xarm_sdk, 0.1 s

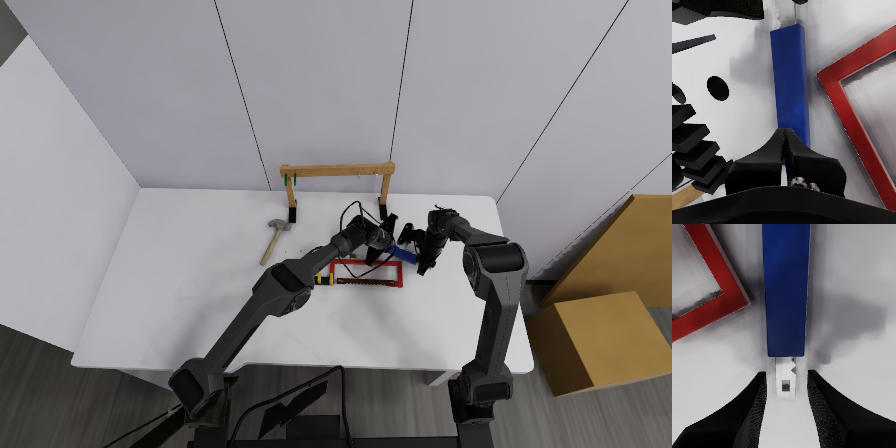R 370 -264 22, 0 0 -100, 88 -47 0, 34. L 424 -157 32, 28 -41 -87, -74 49 -47, 0. Camera -120 3 1015, 53 0 -85, -1 -100 -1
right.set_servo_cartesian([370.3, -263.6, 21.8, 179.9, 0.0, 62.1])
right.set_gripper_position(288)
left.set_servo_cartesian([424.3, -157.1, 32.1, -151.4, -9.6, -128.7])
left.set_gripper_position(0)

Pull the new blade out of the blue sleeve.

right.set_servo_cartesian([370.5, -261.3, 11.5, 180.2, -0.3, 61.9])
right.set_gripper_position(286)
left.set_servo_cartesian([426.9, -155.1, 16.3, -151.3, -9.7, -128.6])
